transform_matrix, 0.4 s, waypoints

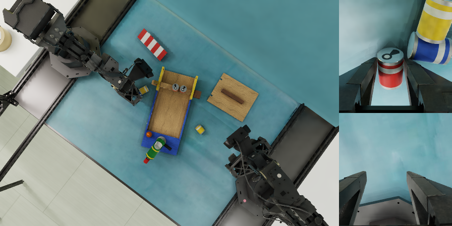R 53 -270 168, 5 20 -98, 97 -26 -1, 40. L 3 203 16, 0 0 -100, -24 -97 0, 23. Camera -27 -23 1068, 5 3 -100, 59 -81 0
right matrix: 0.254 0.966 0.047 0.053 0.946 -0.258 0.197 -0.270 0.203 -0.005 -0.979 0.168; gripper: 0.040
left matrix: 0.972 -0.236 0.000 0.003 -0.236 -0.972 0.000 0.203 0.000 0.000 -1.000 0.016; gripper: 0.023

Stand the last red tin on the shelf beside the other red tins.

right matrix: 0.255 0.966 0.046 0.053 0.945 -0.259 0.198 -0.270 0.203 -0.007 -0.979 0.168
left matrix: 0.981 -0.194 0.000 0.000 -0.194 -0.981 -0.021 0.210 0.004 0.021 -1.000 0.041; gripper: 0.000
